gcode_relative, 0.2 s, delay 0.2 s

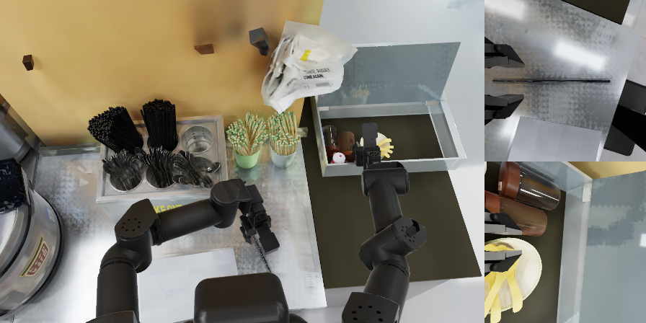R 665 -462 76, 74 -12 -67, -4 -99 13, 23. L 364 -67 83, -16 -6 -99, -33 95 0, 41. Camera -28 -10 1388, 45 -2 -89, -7 -100 -1

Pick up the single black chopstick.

T1 G91 G1 X0.0 Y0.0 Z0.0 A0.0 B0.0 C0.0 S24.3
T2 G91 G1 X-17.3 Y-6.7 Z-21.1 A0.0 B0.1 C0.0 S25.5
